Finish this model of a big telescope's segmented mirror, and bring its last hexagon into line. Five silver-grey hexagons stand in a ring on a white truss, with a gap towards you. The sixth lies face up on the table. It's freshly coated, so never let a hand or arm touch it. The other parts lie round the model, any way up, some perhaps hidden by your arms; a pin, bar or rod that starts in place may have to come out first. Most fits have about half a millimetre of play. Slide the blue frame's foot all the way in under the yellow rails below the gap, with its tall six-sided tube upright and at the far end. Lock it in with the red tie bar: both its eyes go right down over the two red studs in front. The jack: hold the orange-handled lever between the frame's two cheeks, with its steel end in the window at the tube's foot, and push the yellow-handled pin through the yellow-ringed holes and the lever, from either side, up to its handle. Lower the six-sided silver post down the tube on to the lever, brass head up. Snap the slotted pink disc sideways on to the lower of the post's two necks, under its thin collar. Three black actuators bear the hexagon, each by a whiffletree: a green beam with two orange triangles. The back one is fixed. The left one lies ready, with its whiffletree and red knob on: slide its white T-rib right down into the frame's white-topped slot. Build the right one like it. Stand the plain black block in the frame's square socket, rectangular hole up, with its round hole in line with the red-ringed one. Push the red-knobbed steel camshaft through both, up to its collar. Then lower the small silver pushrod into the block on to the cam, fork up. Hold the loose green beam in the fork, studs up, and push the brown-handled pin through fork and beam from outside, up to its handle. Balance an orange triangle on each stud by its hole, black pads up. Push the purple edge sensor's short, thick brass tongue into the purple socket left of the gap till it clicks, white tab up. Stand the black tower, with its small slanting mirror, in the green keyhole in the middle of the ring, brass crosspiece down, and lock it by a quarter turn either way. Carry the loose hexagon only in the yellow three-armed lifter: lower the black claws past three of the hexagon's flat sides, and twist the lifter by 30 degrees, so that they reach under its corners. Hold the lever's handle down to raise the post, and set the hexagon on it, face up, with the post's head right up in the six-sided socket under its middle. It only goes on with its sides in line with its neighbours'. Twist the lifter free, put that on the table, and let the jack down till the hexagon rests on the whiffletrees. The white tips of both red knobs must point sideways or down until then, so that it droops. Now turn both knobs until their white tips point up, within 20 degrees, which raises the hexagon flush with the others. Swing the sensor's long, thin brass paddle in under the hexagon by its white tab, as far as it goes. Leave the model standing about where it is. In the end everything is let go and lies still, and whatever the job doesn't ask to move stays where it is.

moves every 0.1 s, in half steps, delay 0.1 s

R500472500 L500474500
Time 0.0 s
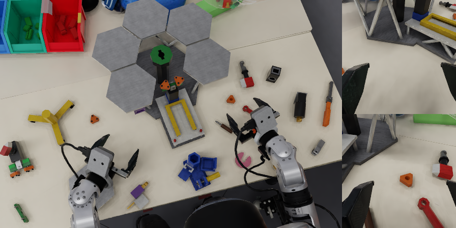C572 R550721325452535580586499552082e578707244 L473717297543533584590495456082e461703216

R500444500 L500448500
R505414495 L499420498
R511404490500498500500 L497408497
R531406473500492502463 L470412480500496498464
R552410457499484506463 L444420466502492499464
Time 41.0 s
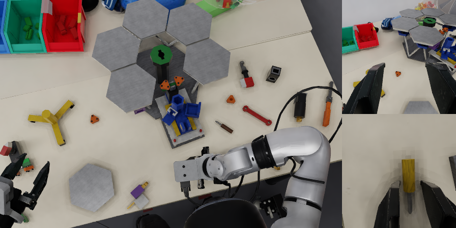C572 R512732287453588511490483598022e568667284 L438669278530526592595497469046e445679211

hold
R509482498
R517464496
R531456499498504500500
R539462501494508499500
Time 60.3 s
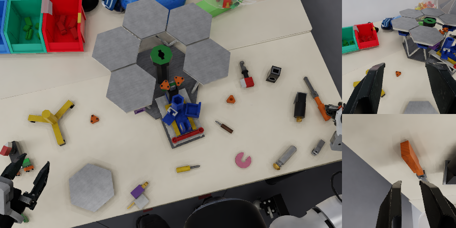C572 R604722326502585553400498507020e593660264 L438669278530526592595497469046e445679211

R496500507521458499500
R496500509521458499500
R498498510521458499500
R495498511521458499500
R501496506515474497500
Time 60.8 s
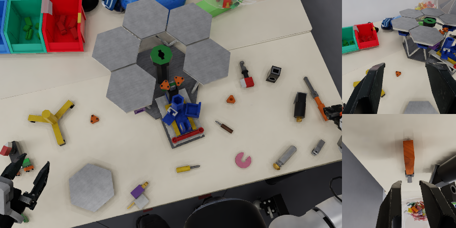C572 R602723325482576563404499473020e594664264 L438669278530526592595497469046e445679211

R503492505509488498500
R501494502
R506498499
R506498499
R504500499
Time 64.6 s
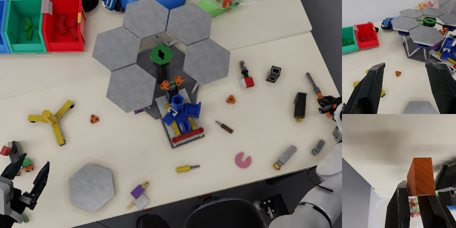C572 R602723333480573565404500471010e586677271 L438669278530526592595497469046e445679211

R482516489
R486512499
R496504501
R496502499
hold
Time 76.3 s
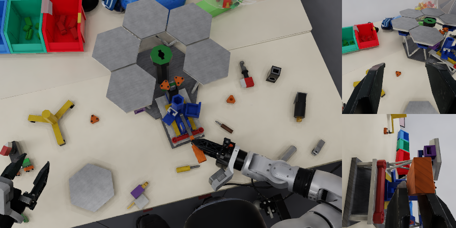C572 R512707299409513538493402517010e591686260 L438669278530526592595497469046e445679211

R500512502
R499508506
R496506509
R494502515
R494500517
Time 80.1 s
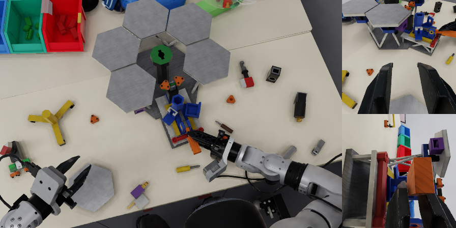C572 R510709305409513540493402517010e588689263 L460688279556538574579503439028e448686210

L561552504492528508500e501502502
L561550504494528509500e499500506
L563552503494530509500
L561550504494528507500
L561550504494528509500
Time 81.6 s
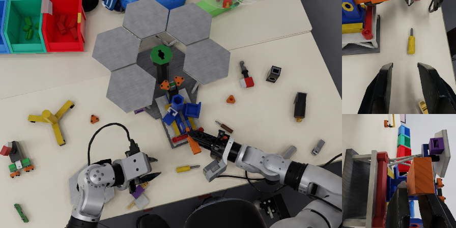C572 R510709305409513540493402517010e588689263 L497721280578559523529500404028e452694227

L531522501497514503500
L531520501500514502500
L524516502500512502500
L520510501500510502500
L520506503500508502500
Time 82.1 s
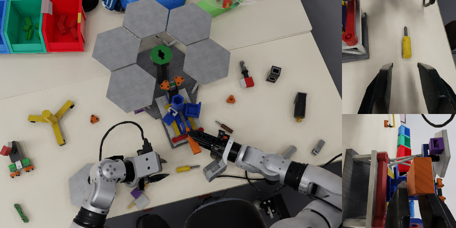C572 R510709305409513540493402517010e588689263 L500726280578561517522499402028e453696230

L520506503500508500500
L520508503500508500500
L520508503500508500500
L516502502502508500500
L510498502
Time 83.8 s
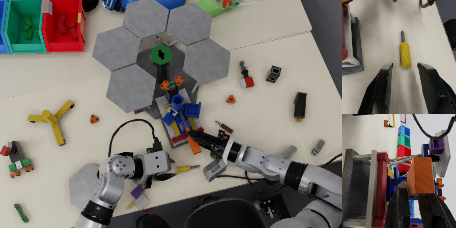C572 R510709305409513540493402517010e588689263 L506729280578561514518499402028e456697233

L515518497498492501500
L513516499
L512514501498496501500
L514514503
L508512502
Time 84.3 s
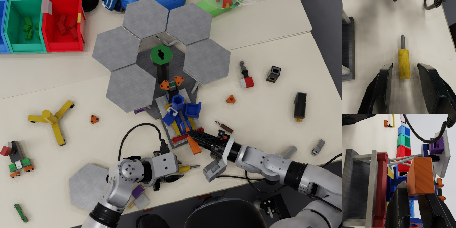C572 R510709305409513540493402517010e588689263 L510732280577562517523498403028e458700233

L510512500
L510514502
L512516503
L506510501500500500473
L502506500500500500473
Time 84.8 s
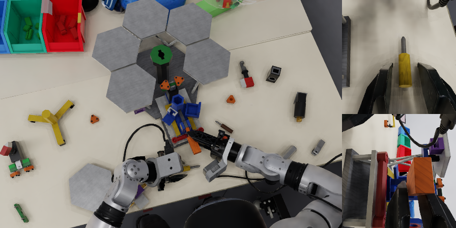C572 R510709305409513540493402517010e588689263 L512734280577562517523498403013e459701233

L500502500502500500487
L500502500500500500489
L500502500500500500489
L500502500500500500489
hold
hold
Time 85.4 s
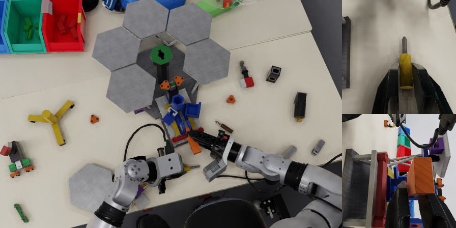C572 R510709305409513540493402517010e588689263 L512734281577562517523498403012e459701233

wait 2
L498480500
L496458499
L474438506514498501490
L454430513526496502490
L443432521536494503490
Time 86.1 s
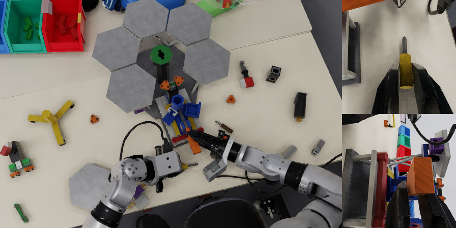C572 R510709305409513540493402517010e588689263 L507727282574563523525506403012e457699232

L445434524540496504490
L450444529542496504490
L454450530542496504490
L461460534544494505490
L462470536544492507490
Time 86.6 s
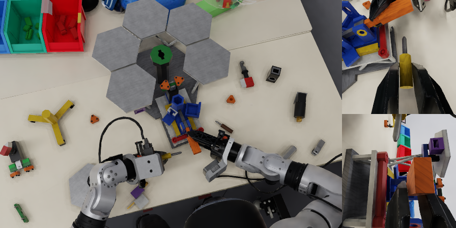C572 R510709305409513540493402517010e588689263 L498717289572555542527533410013e453696227

L474482539543492508490
L482490541543492508490
L492500539539494508490
L496506534534496506490
L502512527526496504490
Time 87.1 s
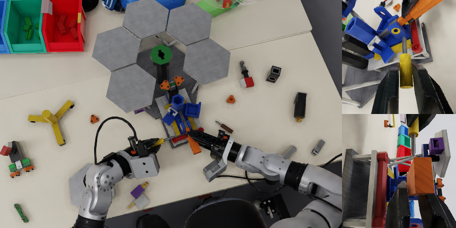C572 R510709305409513540493402517010e588689263 L494715298567543560529560425013e455698226

L500508516516498504490
L503504511510498502490
L508502510508500502490
L512500511508500502490
L512500511508500502490
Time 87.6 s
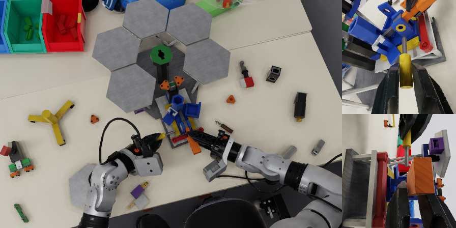C572 R510709305409513540493402517010e588689263 L496717302565539565528567431013e457700227

L512500511508498502490
L508500508506500501490
L505498505
L501498502
L501496502
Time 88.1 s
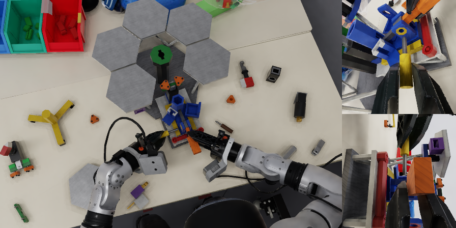C572 R510709305409513540493402517010e588689263 L497718303565538566528569433013e458701228

L500496502
L500494502
L500496500
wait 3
L501496502502500499490
L503494503503500497490
L505494503
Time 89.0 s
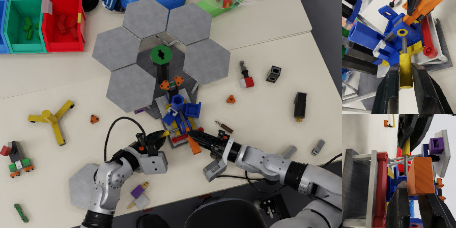C572 R510709305409513540493402517010e588689263 L498717304565537566528570434013e458701228

L505498503
L507500504
L507500504
L511502505
L513502505
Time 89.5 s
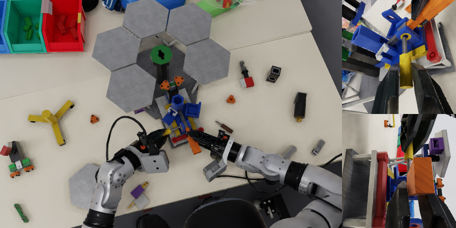C572 R510709305409513540493402517010e588689263 L499716305565536567529570435013e459702229

L517504504
L519502505
L515500506
L515500506
L515500506
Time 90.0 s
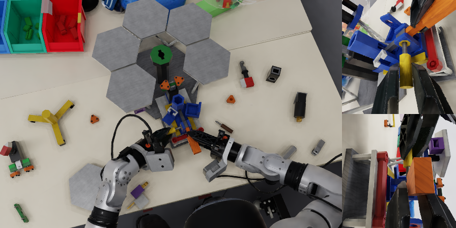C572 R510709305410513541493402517010e588689263 L502717305565536567529570434013e460702231

L515500506
L515500506
L517500506
L515500506
L511500505
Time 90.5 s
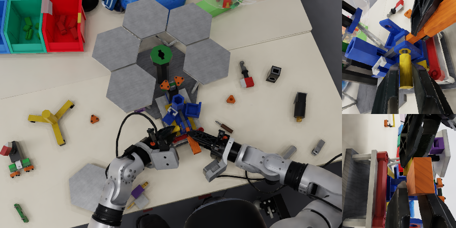C572 R510709305410513541493402517010e588689263 L505717307565536567529569434013e461703232

L509500504
L509500504
L508500502
L504500501
L504500501
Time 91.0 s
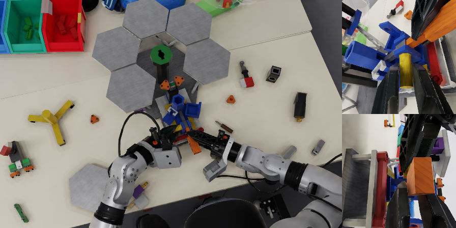C572 R510709305410513541493402517010e588689263 L506717307565536567529569434013e462703233

L506500501
L506498501
L506498501
L500500500
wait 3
L500500500500500500514
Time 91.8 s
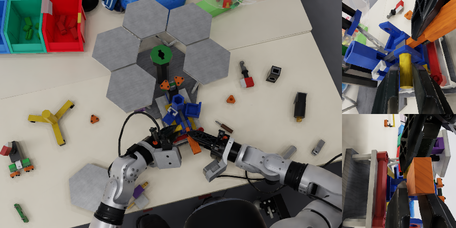C572 R510709305410513541493402517010e588689263 L506717307565536567529570434013e462703233

L500500500500500502506
hold
hold
hold
hold
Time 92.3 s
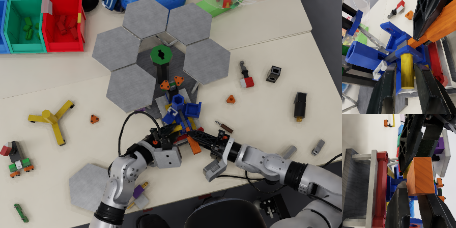C572 R510709305410513541493402517010e588689263 L506717307565536567529570434019e462703233

hold
L485496486
L472488473
L462480468499498496500
L462474470500496492500
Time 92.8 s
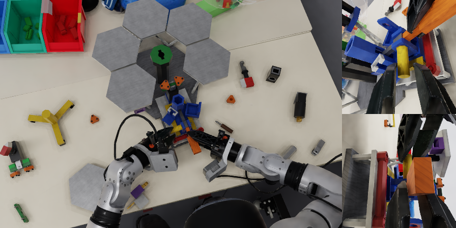C572 R510709305410513541493402517010e588689263 L502716303565538566527570434019e459702229

R500500500500500500514 L452472476497490487500
R500500500500500500506 L444468478494484484500
R516498494 L433462480493480480500
R532498487 L427460478491478479500
R533494483 L434464482490480481500
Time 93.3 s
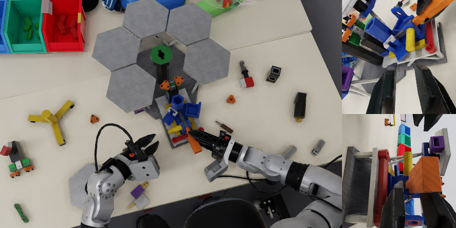C572 R514709304410514541493402516016e590686262 L488709297560535572543561434019e455699220

R534492486497498497500 L435464480491478479500
R538492489492498492500 L429462479489474477500
R531494493489500493500 L443470482490478481500
R534496496483500486519 L442466484491476479500
R545500501475500475519 L437464480487474476500
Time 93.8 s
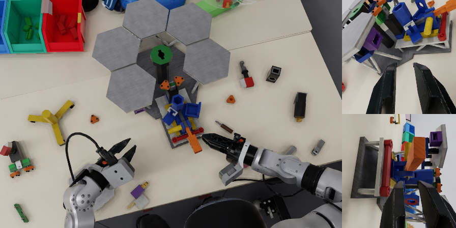C572 R520708303411521540487403521024e594679260 L478703294554532578560551438019e454696214

R557502504471502468511 L430460477484468473500
R553502501468502470500 L434458476486468474500
R554502499468502470500 L440462477484468471500
R556504497468502470500 L444464478484468471500
R561506496468502470500 L451466480484466471500
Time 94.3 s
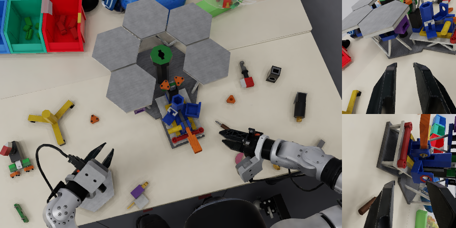C572 R533710304421551533463417541034e597666258 L465694289542532585581530449019e452693209

R564508497469504468500 L458468479484466473500
R564508497469504468500 L464470481482466473500
R565508495469504468500 L469474482482466473500
R567510494469504468500 L477474484482466473500
R570512490469504466500 L481478483482468473500
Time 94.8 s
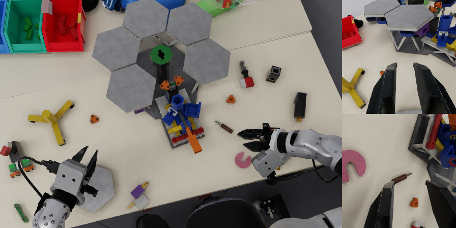C572 R545714302437575519445440557034e597659257 L459686287527534590595508469019e450690210

R571512488469506466500 L489490487486480480500
R573512489469506466500 L492504490490490489500
R573512487471506466500 L491508494493494496500e496488481
R574514485471504466500 L492504498e497486479
R568514484473504469500 L494502499
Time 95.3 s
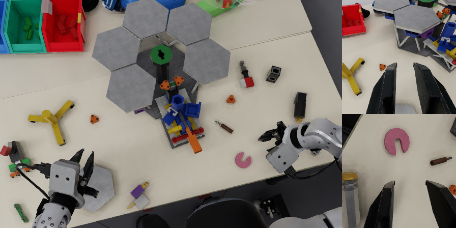C572 R560718299460592500433470568034e597658257 L459685285521539590597500477019e449689213

R561512486476506473500 L494500501
R550510488479506478500 L494502501
R532506493487504486500 L494502499
R526504494490504489500 Le497490485
R526504494492504490500 Le497490485
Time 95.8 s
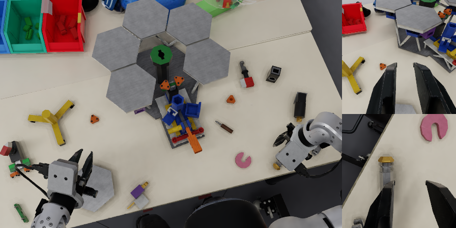C572 R569721296474596488431490571034e597660259 L458685285521539590598498478019e449688212

R526504494490504489500
R524504495492504490500
R522504495492504492500
R522504495494504492500
R523502497494504490500
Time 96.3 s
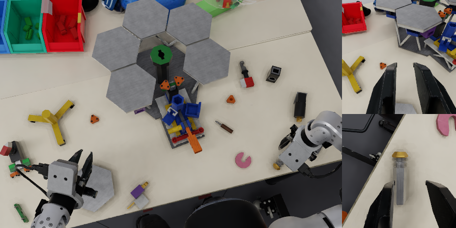C572 R573723294480596482431499572034e596660259 L458685285521538590597499478019e449687211

R519502498496502493500
R515500499497502495500
R510500500
R510500500
R508500502
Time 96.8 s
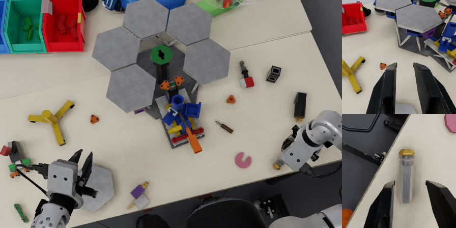C572 R575723294482596480431502572034e596661259 L458685285521538590597499478019e449687210

R508500502
R506500501
R504500501
hold
hold
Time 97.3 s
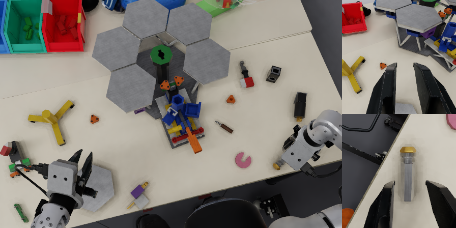C572 R576724294483597480431503573034e596661259 L458685285521538590598499478019e449687210

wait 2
R497516497
R495530497500502498500
R493536494
R495524495
R497520495
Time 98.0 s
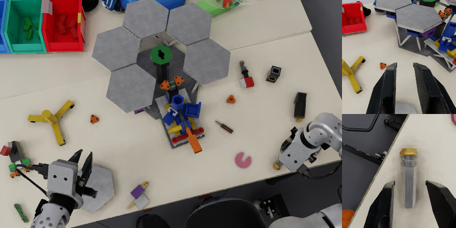C572 R575728293484597481432503574034e596663260 L458685285521538590598499478019e449687210

R495520497
R495520495
R497516495
R497516495
R495518495
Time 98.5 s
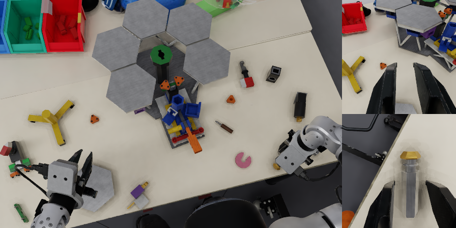C572 R574732293484597481432503574034e596664260 L458685285521538590598499478019e449687210

R495518495
R497512495
R497508497500500500466
R499504498500500500466
R499504498500500500480
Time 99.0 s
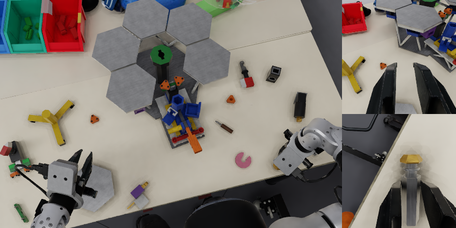C572 R574733293484597481432503574020e596665260 L458685285521538590598499478019e449687210

R499504498500500500481
R499504498500498500481
R499504498
R499504498
R499504498
R499504498
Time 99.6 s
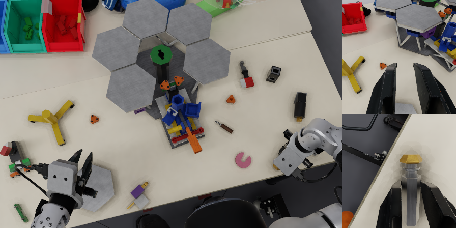C572 R574733293484597481432503573020e596664260 L458685285521538590598499478018e449687210

R499504498
R499504498
R499504498
R499504498
R495480497500502502490
R491456496
R462444495493508511490
R435446495487514519490
R434460492485516519490
R434460492485520521490
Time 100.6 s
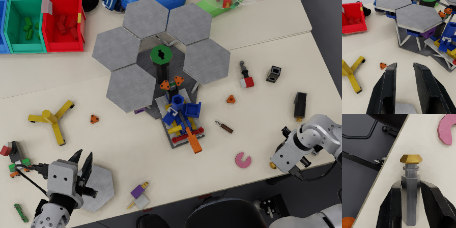C572 R567725291477595477436503577020e596661260 L458685285521538590598499478018e449687210

R430456493482522522490
R439462496485518521490
R437462495484520523490
R431460496482522524490
R443466496485516519490
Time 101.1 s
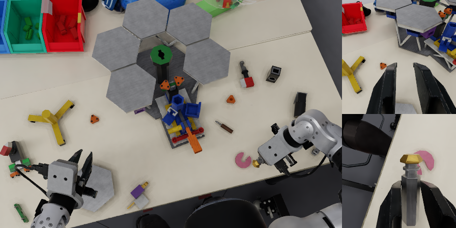C572 R554717290459587471449504586020e596661261 L458685285521538590598499478018e449687210

R441464496485516521490 L510502502502512492516
R434460494481520526490 L517506504502524484516
R445466497487516521490 L513506505501520486509
R445464497485518521490 L517506504500520484500
R435460498482520524490 L533506502501526480500
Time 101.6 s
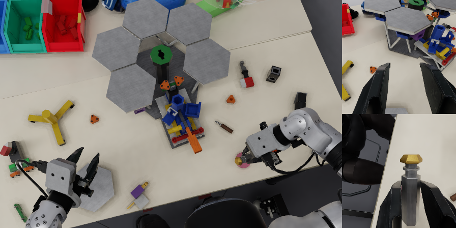C572 R544712289444577468459508591020e595662262 L461685285535535587594490466034e449688210

R421452495478524532490 L545506503502530476500
R419450495478526532490 L553502503504530474500
R421448495478526532490 L564502501503530472500
R421448495476526531490 L570500499501530469500
R423448496476526531490 L581498495500530467500
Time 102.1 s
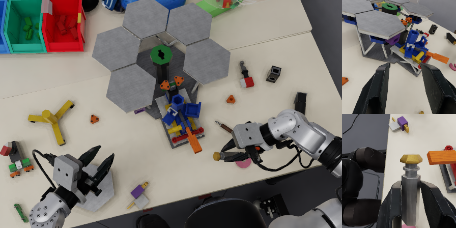C572 R527703288423557470476517596020e593664265 L473686285558524578581474448034e450691213

R425448496476526531490 L588498495500530467500
R431452496478524530490 L592498494500528467500
R437456497479522528490 L594498494499526469500
R453464497485516521490 L574498493499520477500
R464470497487514519490 L565498493498518481500
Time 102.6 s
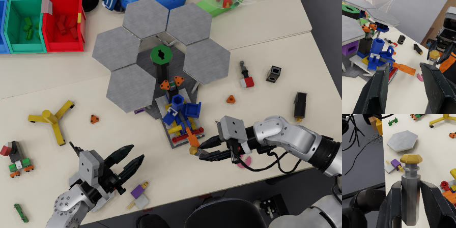C572 R513696288410537479490529595020e592668268 L490684284574508567563457436034e454697217

R469474499489514520490 L559498494498516483500
R469474499489512520490 L559496496500516484500
R473474500491510518490 L551496494499514487500
R482480498495504513490 L536496494500510492500e505506505
R490484498498500508490 L532496493501510494500
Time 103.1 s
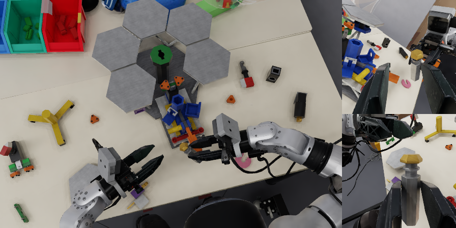C572 R508694288405527485496536593020e591670268 L499684284579502562554450433034e458701220

R495486497 L530496495502508492500
R495488497 L530496495500508492500
R494488499 L530494495500508492500
R495488497 L530494495502508492500
R497490497 L530494495502508492500
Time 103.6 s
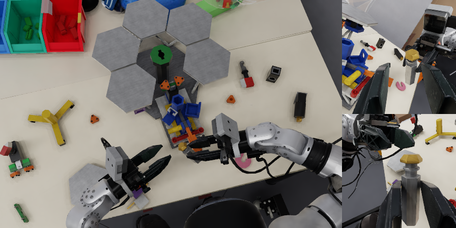C572 R508693288405526485495536593020e591671269 L503684284580499560551447432034e459702220

R499494498 L526494496501508494500
L519494496502506499500
L514494495502506499500
L512494495502506499500
L512494495503506497500
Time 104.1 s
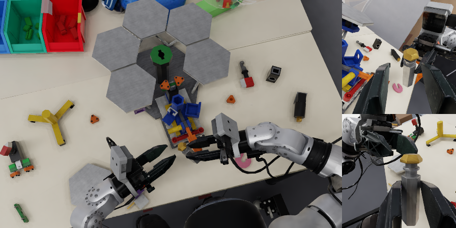C572 R508692288405526485494535593020e590670269 L505684284581498559549447431034e460703221

L512494495502506499500
L509496496
L507498498
L503500497
hold
